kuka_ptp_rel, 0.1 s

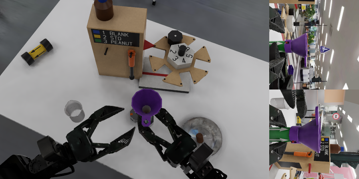R joints -10 -35 47 -102 -26 -9 19, 397 79 153, 42 91 -4, 91 -42 2, 32. L joints 33 29 -13 -111 16 -31 -13, 354 107 184, 81 -58 14, -58 -81 -1, 58. Camera 158 -4 826, 39 19 -90, 43 -90 0

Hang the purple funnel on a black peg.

R: GRIP(19.6)
L: PTP_REL {A1 -0.03, A2 -0.04, A3 -0.04, A4 -0.08, A5 -0.05, A6 0.12, A7 0.05}
L: GRIP(57.2)
